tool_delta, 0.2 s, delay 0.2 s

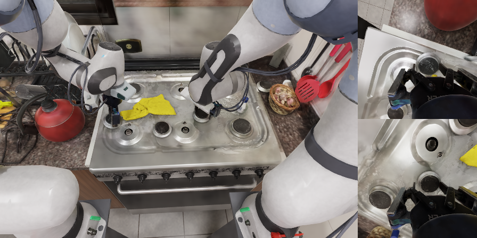R 129 693 544, 1 100 -1, -75 1 66, 77. L -272 699 507, -19 97 -13, -39 5 92, 78. Camera 719, 2 80 59, 100 -3 0

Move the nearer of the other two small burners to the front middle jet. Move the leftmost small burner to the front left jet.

R498508509499500500501 L499503501497501499499
